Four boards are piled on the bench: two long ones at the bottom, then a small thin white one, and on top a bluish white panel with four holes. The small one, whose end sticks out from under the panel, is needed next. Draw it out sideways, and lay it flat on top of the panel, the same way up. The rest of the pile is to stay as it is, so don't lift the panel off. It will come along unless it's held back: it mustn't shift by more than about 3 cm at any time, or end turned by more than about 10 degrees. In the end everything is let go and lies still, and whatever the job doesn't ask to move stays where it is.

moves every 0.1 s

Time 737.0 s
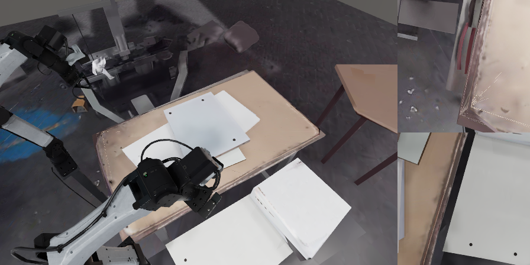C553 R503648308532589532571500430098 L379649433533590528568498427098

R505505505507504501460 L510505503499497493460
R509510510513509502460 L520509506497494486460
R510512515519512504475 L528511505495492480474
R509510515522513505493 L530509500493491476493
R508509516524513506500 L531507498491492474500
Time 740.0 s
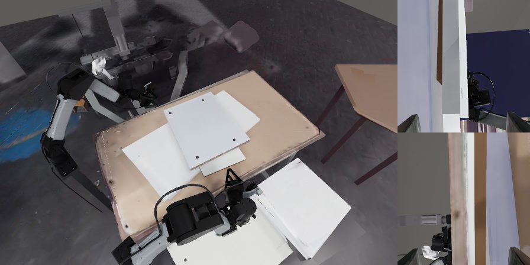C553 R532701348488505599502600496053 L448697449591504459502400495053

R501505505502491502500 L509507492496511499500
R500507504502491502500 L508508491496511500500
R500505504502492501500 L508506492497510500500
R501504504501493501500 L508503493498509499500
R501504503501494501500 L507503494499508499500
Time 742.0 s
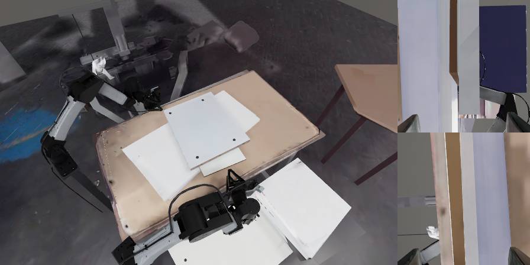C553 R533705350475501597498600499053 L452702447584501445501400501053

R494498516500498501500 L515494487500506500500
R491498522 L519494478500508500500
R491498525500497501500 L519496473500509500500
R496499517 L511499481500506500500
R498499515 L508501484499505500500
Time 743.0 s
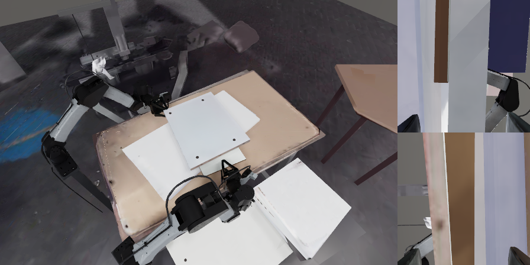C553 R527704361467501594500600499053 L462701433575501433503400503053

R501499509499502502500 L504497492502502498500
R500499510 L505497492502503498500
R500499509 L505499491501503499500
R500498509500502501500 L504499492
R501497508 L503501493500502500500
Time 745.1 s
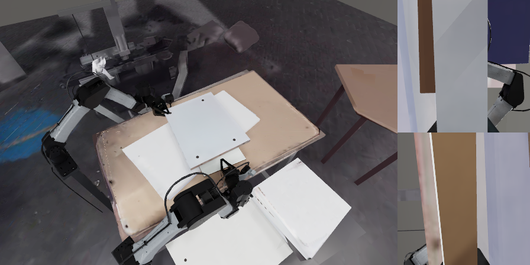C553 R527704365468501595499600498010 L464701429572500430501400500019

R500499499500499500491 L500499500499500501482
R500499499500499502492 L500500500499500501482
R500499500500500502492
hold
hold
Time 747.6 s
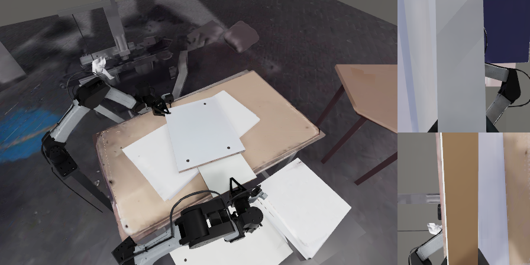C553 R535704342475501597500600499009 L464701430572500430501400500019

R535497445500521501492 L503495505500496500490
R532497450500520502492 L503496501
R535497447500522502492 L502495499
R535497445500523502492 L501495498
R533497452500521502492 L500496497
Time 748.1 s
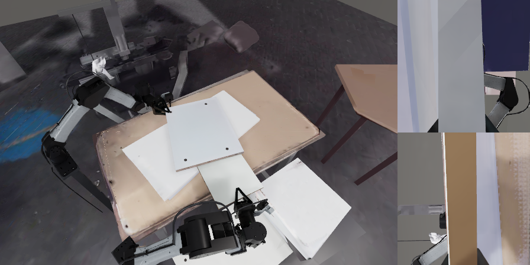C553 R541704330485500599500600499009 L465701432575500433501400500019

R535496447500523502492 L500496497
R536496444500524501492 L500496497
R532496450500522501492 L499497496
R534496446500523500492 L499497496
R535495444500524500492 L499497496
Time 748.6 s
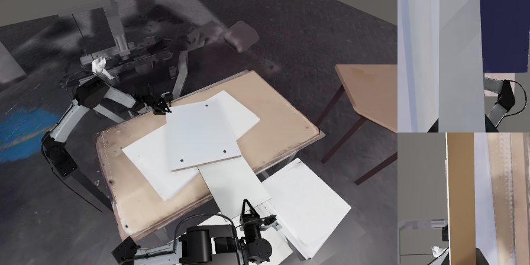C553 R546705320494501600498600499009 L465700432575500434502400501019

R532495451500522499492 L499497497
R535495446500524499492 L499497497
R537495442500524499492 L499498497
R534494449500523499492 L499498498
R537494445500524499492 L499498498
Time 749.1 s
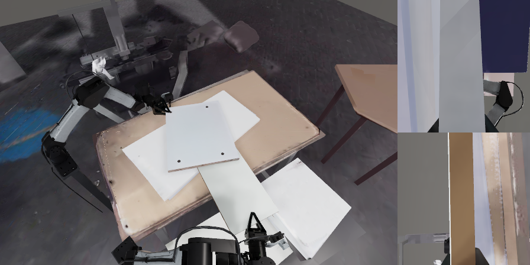C553 R551705308504501600498600500009 L465700432575501434502400502019

R539494444500524499492 L500498498
R537494451500523498492 L500497498
R538494446500523498492 L500498498
R539496444500523499492 L500498498
R536496451500521499492 L500498498
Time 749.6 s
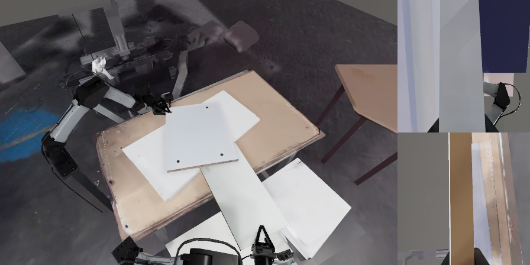C553 R558705294517501599496600500010 L465701432575501434503400502019

R536494448500522498492 L500500498
R536493449499521497491 L499503498502502498490
R530493461499518498491 L499503498
R526483467499516496491 L500505498
R521474473499513496491 L500507498
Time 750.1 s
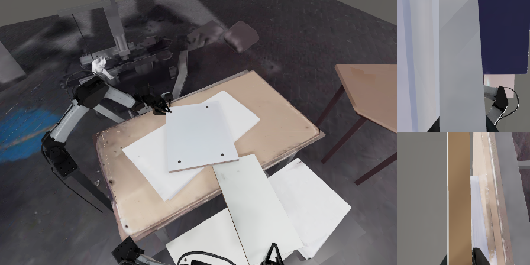C553 R566704281531501595496600500010 L465701432575501434502400502019

R517469477499510498491 L500509498
R513464482499508498491 L500510498
R511458485499507496491 L500511498
R511451486498507494491 L500512497
R510453487499506496491 L500512497
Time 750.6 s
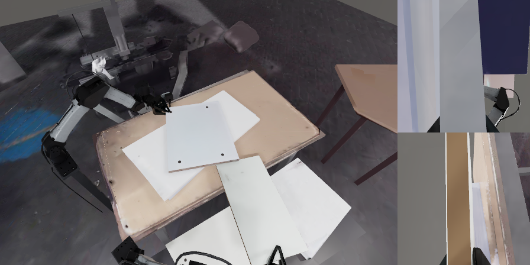C553 R568703279534501594496600500011 L465701432575500434502400502019

R509455487499506497490 L500512498
R509456487500506497490 L500513498
R508455487500506497490 L500513497
R508455487500506498490 L500512497
R508457487500506499490 L500510498
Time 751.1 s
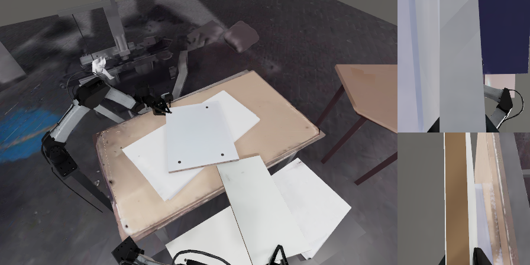C553 R568699279534501594497600500012 L465702432576500434501400501019

R507459487500505499490 L500510498
R507462487500505498490 L500509498
R507464487500505498490 L500509497
R507465488500505499490 L500508497
R507465488500505499490 L500505497
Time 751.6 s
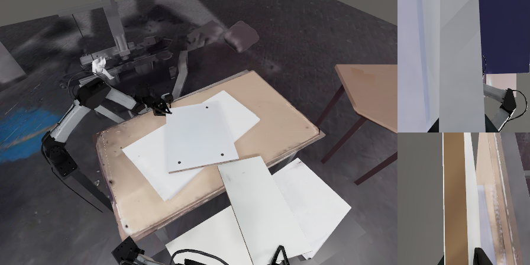C553 R569698278535501594497600500013 L465703432576500434500400500019

R506467490500505498490 L500504497
R503474496498502493490 L500503496
R498490502497499493491 L500503496
R496504504498497495491 L499503496
R496506504498497495491 L499503496
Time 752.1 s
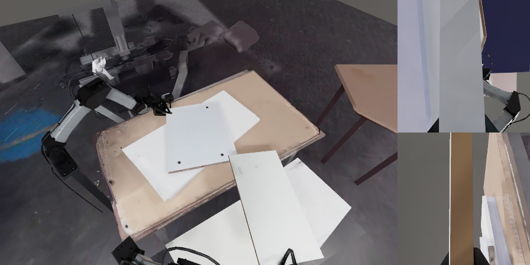C553 R572687274541501591496600501010 L465703433575500434500400500019

R496506504498497496491 L499503497
R497509503 L499503497
R498508502 L499503497
R499506501 L499503497
R500506501 L499503498
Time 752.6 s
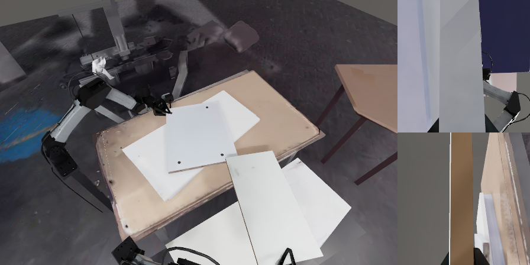C553 R571688275540501592499600499010 L465703433575500434500400500019

R500506500 L499503499
R500506500 L499503499
R500506500 L499502499
R500505500 L499502499
R500505500 L499502499
R500503500 L499502498
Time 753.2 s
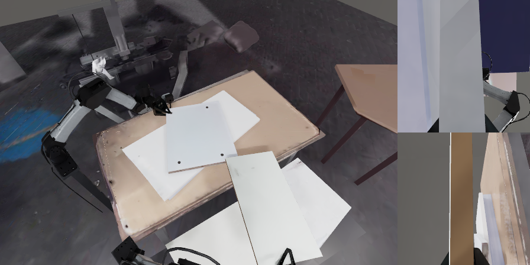C553 R571689275540501592499600500010 L465703433575500434500400500019

R500502500 L499502499
L499502499
L499502499
R504508495 L499502499
R508514490 L499502499
R512520489 L499502499
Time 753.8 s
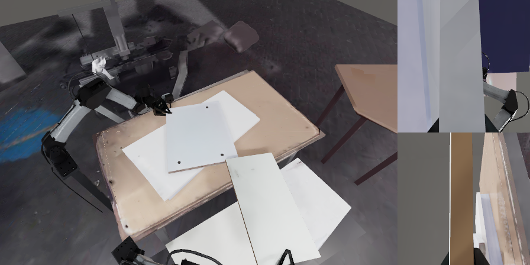C553 R572693274539501592496600501010 L465703433575500434500400500019

R513519489 L499502499
R514516494 L499502499
R514514500499500496491 L499502499
R512506509499500496491 L499502499
R510500515 L499502499
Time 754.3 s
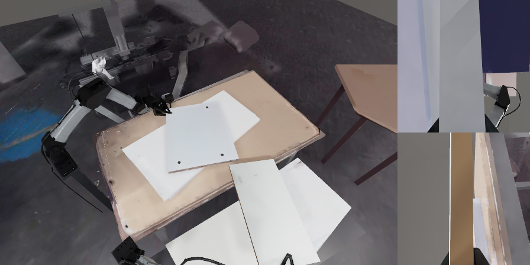C553 R575703273540501592495600501010 L465703433575500434500400500019

R513494521 L499502498499498501490
R517491526499500497491 L499502497499496501490
R519492524499500497491 L498502497499493501490
R521493520499501497491 L499502497499491501490
R521494518499502497491 L500501497499490501490
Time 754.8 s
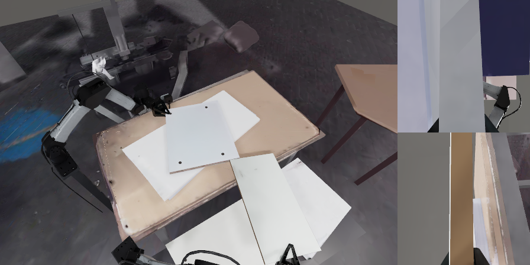C553 R579703280537501593495600500010 L464703432577500436500400500019

R522494520499502497491 L501501498499489501490
R522494522499503496491 L502501499499488501490
R523493524499503496491 L503500499499488501490
R522493525499503497491 L504501499499487501490
R522493526500503497491 L505500499500487501490
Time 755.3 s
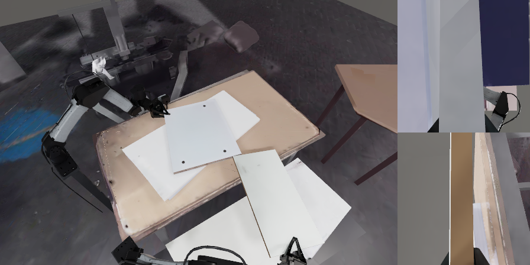C553 R585703286537502593494600500010 L462703431581500442500400500019

R522492526499503496491 L506500499500486501490
R521492527499502496491 L507500499500486501490
R520491529499502496491 L508500500500485501490
R519490531500502496491 L509500501500484501490
R517491532500501496491 L509500501500484501490
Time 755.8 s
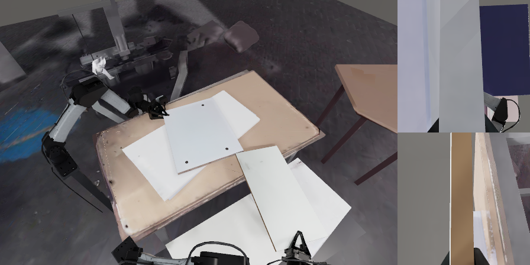C553 R590704291539502592494600500010 L461703429585500447500400500019

R516491532500501496491 L509500502500485501490
R514492530499501497491 L509500503500485501490
R511491528499500497491 L509499503500487501490
R510489526499500495491 L509499503500488501490
R509487526499500494491 L509499503500488500490
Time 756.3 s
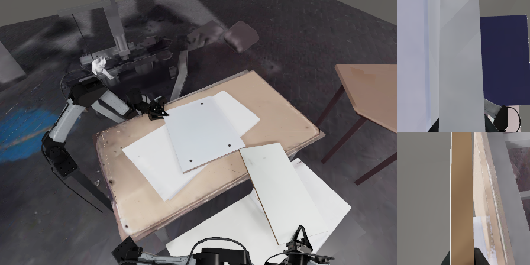C553 R593705295540503592492600500010 L461703429588500452500400500019

R509488526500499494491 L509499503500488500490
R508489527500499495491 L509500504500489501490
R506489524500499495491 L508499506500490501490
R504488521499499495491 L507499506500491500490
R503487519499498494491 L507499506500492500490
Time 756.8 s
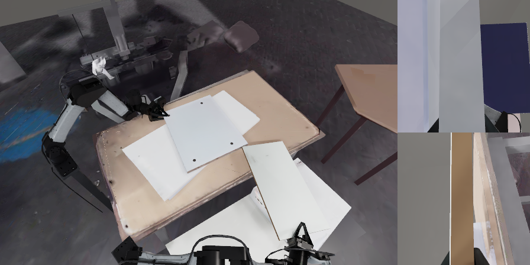C553 R596705298542503591492600500010 L462703428590500456500400500019

R502486518499498494491 L506500507500493500490
R502485517499497493491 L505500507500494500490
R501485517499497493491 L505499507500494500490
R500487515500497494491 L504500507500494500490
R498491512500497496491 L503500507500495500490
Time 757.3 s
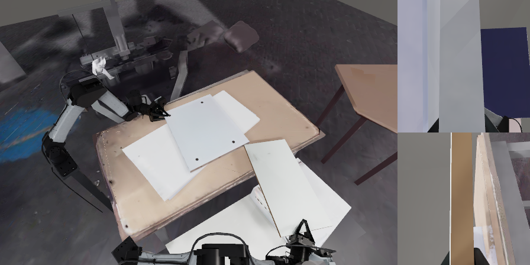C553 R597704300543503590495600500010 L463703428591501459500400500019

R496494509500496498491 L502500506500496500490
R496496507500496499491 L501500506500497500490
R495497505500496500491 L501500505
R495498505500496500491 L501500505
R495499504500496500491 L500500505
R495499504500496500491 L500500505
R495499504500497500491 L501500504
R495500504500497501491 L500500504
R495500503500497501491 L500500504
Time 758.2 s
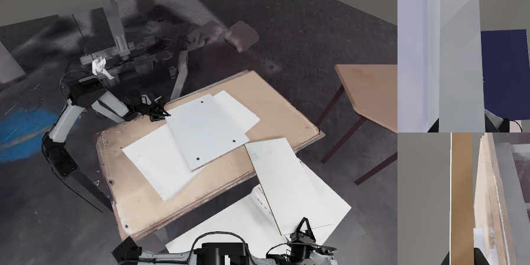C553 R598702301543502590498600499010 L463703428591501460501400500019

R495500503500497501491 L500500504
R495500503500497500491 L500500504
R495499503 L500500504
R495500503 L500500504
R496499503 L500500503
R496500502 L500500503
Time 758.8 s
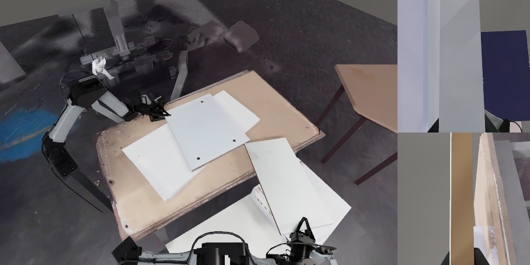C553 R597702301543502590497600499010 L464703429592501460501400500019

R497500502 L500500503
R498500501 L500500502
hold
hold
hold
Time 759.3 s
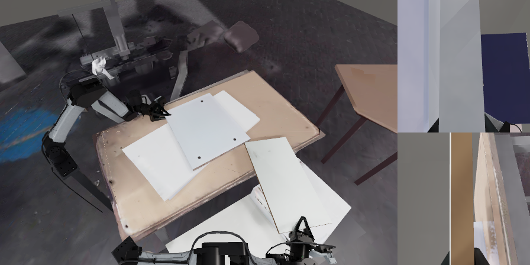C553 R596702302540502592497600499010 L464703429592501462501400500019

hold
R502500498
R502500498
R502500498
R502500498
R502500498
R504495494 L499500500500501500524
R507491489 L499500500500501500524
R507478489 L499500498501501500519
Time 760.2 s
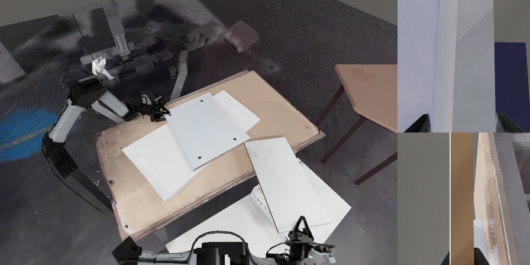C553 R596703303539502592496600499010 L464704431594502465504400504041

R507465488 L498497493504505498500
R499454497500502497491 L492497498504505497500
R491445507500502494491 L487497505504505497500
R491450507500502494491 L488497505504505498500
R487464514500501496491 L484498510503504498500
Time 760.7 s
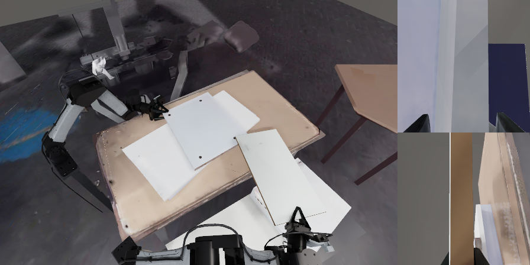C553 R589693311530502595496600499010 L462704434594502466503400504041

R488481508501505498491 L482498512503505498500
R493492499501510500491 L481498513503505498500
R497493497500512501491 L479496515503505498500
R499488500500512500491 L480495515503505498500
R500483502500512498491 L480494514504506498500
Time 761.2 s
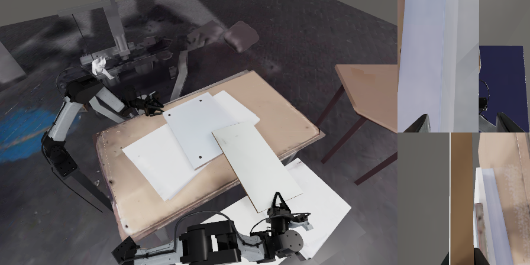C553 R575694322518503598494600499010 L456704441594501467503400504041

R500482504500513496491 L482489513504506498500
R499485505500513497491 L483482513504506498500
R502488504500514498491 L485475512505506496500
R503490505500514498491 L491473508507506495500
R504490505501515498491 L497472503508506494500
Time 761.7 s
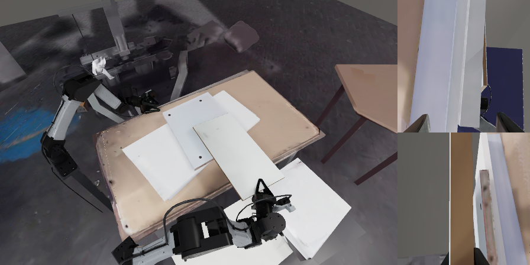C553 R561692335508502600495600498010 L449706448594503466506401509041

R505490505501515498491 L501472499508506494500
R506490507500515499491 L501472499509505494500
R506490508500515500491 L501473499508505494500
R507489508501516499491 L501473500508504494500
R507490509501516498491 L501476500508504495500
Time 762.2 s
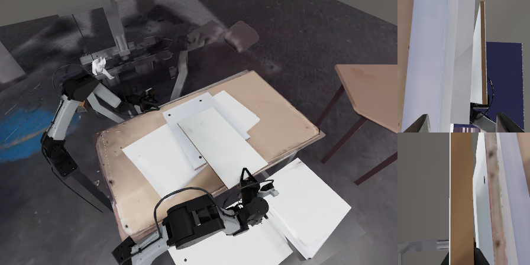C553 R546691348499502600497600498010 L449702447593502463504400506041

R508491510501515499491 L501483500506502496500
R509492510500515500491 L500493500504501498500
R509491511501516499491
R509490513501516499491 L499502501
R511490513501516499491 L500503501
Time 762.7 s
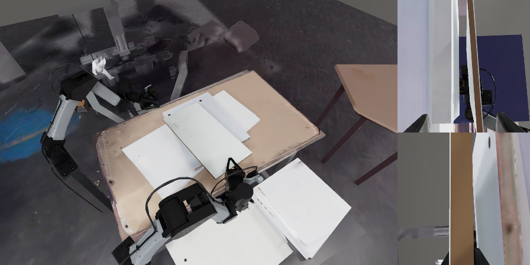C553 R532691360492502600497600497010 L449698447592501461501400500041

R512493513501516499491 L500502501
R514495511501516499491 L500502501
R519496508501517499491 L500502501
R526502502501519499491
R533507496501520499491
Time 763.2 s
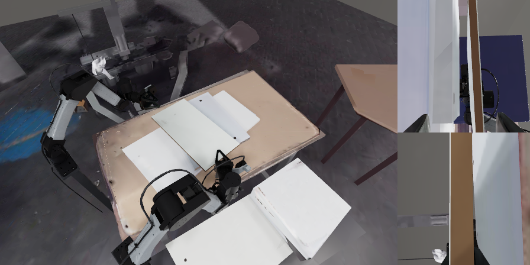C553 R522691369486502599499600498010 L449698447592501461501400500041

R537512492500521500491
R539517491499521502491
R539519491499521503491
R539522490499521503491
R540523489498520504491
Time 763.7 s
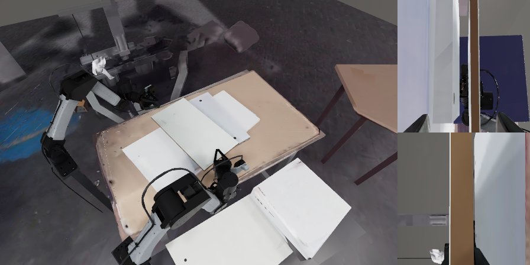C553 R522692370486500599501600500010 L449698447592501461501400501041

R540523489498520504491
R541522489498520504491
R541522489499520503491
R541518489499520503491
R541515489499520503491
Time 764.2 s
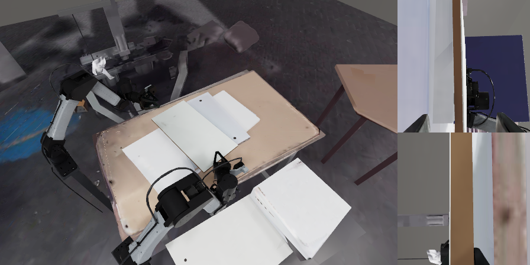C553 R521696370486501599500600499010 L449698447592501461501400501041

R541512489499520503491
R541511489499520503491
R541511489499520503491
R541511489499520503491
R538511491499519502491
R536508492499518501491
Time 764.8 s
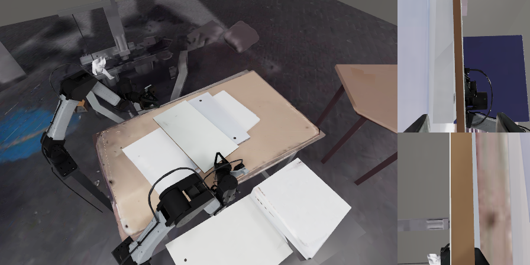C553 R523698369490501599498600498009 L449698447592501461501400501041

R533505493499517500492
R526503496499514500492
R518502499500510500492
R512501500500507500492
R508502500500505500492
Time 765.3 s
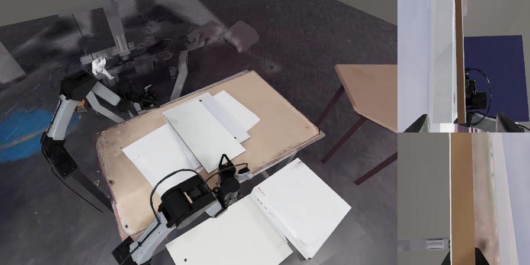C553 R529699368500502600498600498009 L449698447592501461501400501041

R506501500500504500492
R504501500
hold
hold
hold
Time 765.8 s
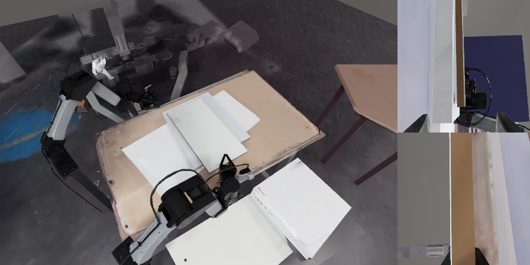C553 R531699368503502600498600499009 L449698447592501461501400501041

hold
R499501500499500500525
R499501500499500500525
R498500500500499500518
R495500501500497499500
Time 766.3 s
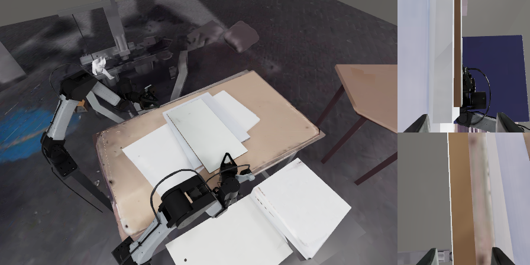C553 R532699368506502600497600498033 L449698447592501461501400501041

R494500501500496499500
R494500501500497499500
R495497500500497499500
R495492500
R499493494
R503492488
R509490479
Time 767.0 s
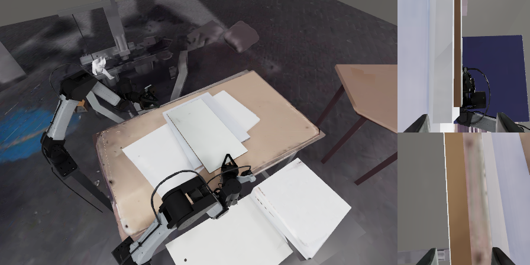C553 R533700366505502600496600498033 L449698447592501461501400501041

R511490473
R510490473500497498500
R507489476500497498500
R504487481501496497500
R500485489502496495500
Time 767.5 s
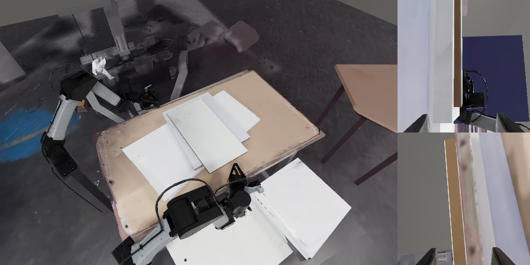C553 R540700356507503600494600497033 L449698447592501461501400501041

R499483492501496495500
R499482493501497496500
R501480492502497495500
R502479492502498494500
R501480493502498495500
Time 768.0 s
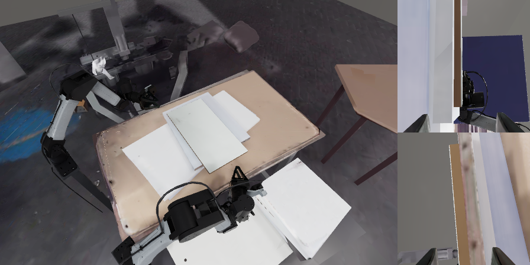C553 R541700351506503600493600497033 L449698447592501461501400501041

R501480494502497495500
R501480494501497495500
R500481496501498496500
R498482498501498495500
R497483500502498495500
